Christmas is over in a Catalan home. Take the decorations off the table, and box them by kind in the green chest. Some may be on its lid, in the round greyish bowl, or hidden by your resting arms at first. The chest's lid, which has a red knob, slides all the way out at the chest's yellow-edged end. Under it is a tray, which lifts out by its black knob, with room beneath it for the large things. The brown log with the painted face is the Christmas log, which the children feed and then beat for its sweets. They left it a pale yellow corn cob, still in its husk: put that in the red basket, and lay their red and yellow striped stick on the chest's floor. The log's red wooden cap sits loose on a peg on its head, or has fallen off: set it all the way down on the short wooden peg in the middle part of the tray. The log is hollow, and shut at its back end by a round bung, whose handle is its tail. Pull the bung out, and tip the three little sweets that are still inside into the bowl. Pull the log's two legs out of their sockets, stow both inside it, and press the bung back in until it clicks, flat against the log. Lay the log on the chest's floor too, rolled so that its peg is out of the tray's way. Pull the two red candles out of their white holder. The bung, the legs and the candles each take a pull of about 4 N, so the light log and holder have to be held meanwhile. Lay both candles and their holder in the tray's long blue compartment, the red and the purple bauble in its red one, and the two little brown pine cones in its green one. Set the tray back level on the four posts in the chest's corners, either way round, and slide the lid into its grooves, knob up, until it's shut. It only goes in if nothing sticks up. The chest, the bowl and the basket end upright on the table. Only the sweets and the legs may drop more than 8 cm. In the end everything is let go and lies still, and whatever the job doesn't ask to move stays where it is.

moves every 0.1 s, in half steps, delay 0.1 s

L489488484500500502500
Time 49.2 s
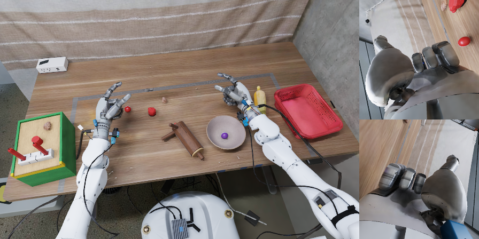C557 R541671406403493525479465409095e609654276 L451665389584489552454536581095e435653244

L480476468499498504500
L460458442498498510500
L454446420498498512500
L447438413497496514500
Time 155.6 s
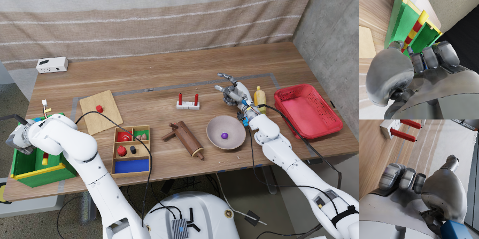C557 R541671406403493525479465409095e609654276 L386668337498600499400498498012e470658260

L422488506496496509491e478484532
L423492510498496510491e485482536
L433500512499496506491
L445514520499496506491
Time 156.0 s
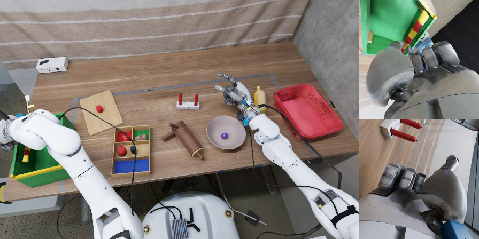C557 R541671406403493525479465409095e609654276 L371666338491600497400491496012e465656265

L456526528498496510491
L478552520497496506491
L494568509
L502572502
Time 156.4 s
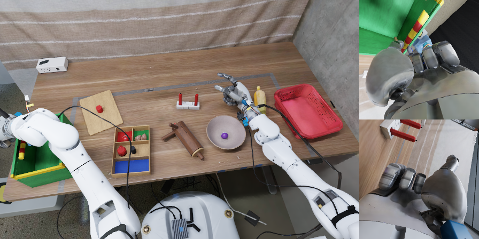C557 R541671406403493525479465409095e609654276 L364673343486599496401486494012e463654268

L502576498
L501576496
L503578494e496510479
L501574494e492510480
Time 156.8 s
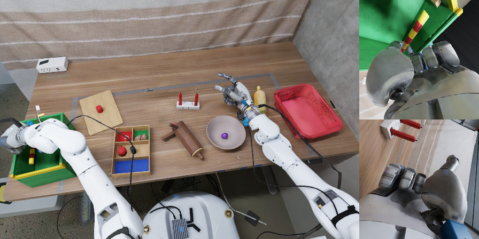C557 R541671406403493525479465409095e609654276 L364687344487599496401487493012e465655266

L499566496
L500546498
L501530496
L499512496500500500516
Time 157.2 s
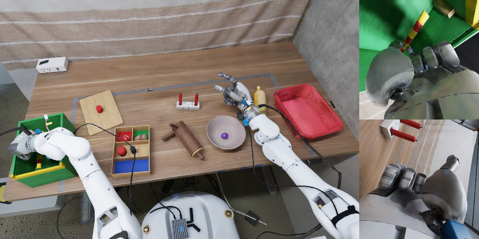C557 R541671406403493525479465409095e609654276 L364698343487599496401487494012e464656264

L500504498500500500516
L500500500500500500511
L500500500
hold
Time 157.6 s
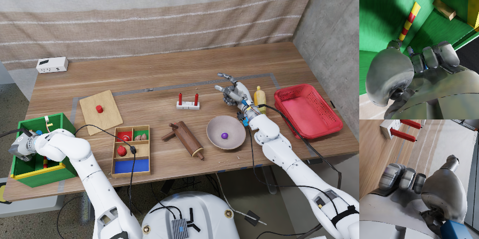C557 R541671406403493525479465409095e609654276 L364699343487599496401487494022e464656264

hold
hold
L500454500
L500408500
L495378505502500502540e471494503
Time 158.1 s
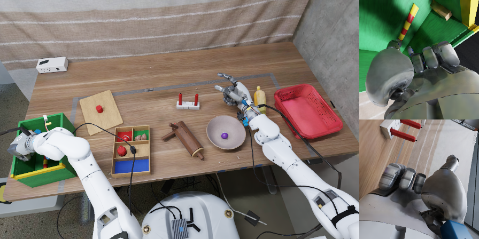C557 R541671406403493525479465409095e609654276 L365695342488599495401488493022e463656264

L497376507502500502540e468490508
L497374506501502504528
L499374508504502503512
L499422506504500503506
